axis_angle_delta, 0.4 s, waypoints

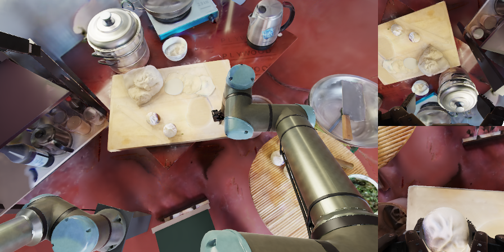R 517 -87 75, 0 6 -100, -35 93 6, 61. L 410 390 540, 47 1 -88, 0 100 2, 87. Camera 181 -90 852, 34 19 -92, 22 -97 -12

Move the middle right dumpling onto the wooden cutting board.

right position: 0.0 0.0 -1.1; rotation: -0.05 0.31 0.95 0.1; gripper: 6.0
left position: 0.0 0.0 0.0; gripper: 8.7
